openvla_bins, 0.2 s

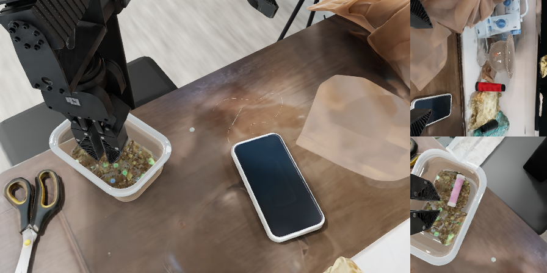R -130 19 597, 0 57 82, 97 21 -15, 15. L 154 -173 614, 37 89 -26, -92 31 -24, 108. Camera 550, 0 -58 -82

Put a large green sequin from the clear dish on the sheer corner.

128 130 131 128 128 128 35 128 128 128 128 128 128 255
